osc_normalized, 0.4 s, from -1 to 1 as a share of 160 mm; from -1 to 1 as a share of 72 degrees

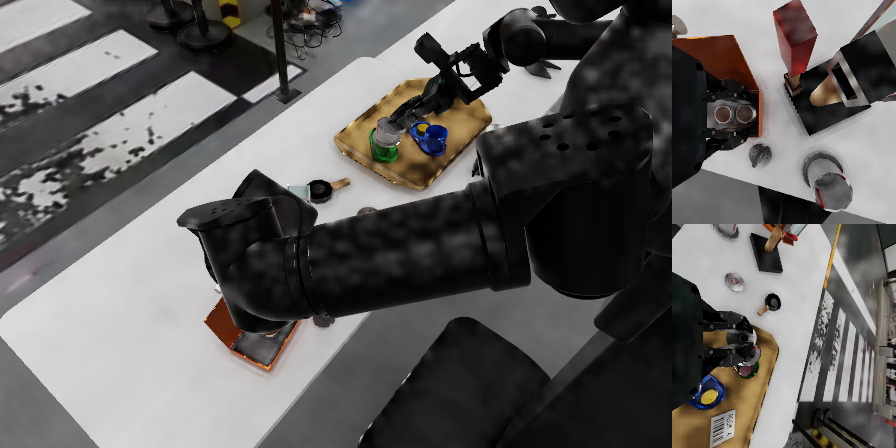R 461 -275 159, 62 25 -74, 35 -93 -1, 15. L 394 228 21, 1 -1 -100, -98 -21 0, 39. Camera 5 535 918, 38 -48 -79, -78 -62 0

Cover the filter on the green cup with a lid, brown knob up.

[0.199, -0.151, -0.077, -0.001, -0.003, -0.002, 1.00, 0.000, 0.000, 0.000, 0.000, 0.000, 0.000, 1.00]
